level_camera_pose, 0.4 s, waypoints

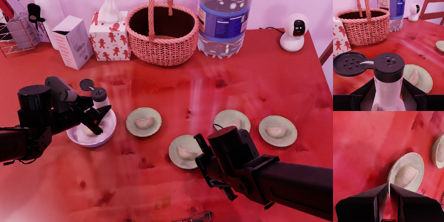R 63 683 349, -35 79 50, -46 -61 64, 5. L -186 605 488, 64 38 67, 72 -1 -69, 37. Camera 708, -3 79 61, 100 3 0
R516671337465579550454439564005 L454651372564538567572499431037

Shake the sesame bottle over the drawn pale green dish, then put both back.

R516671337465579550454439564000 L484649360559535572577500437000
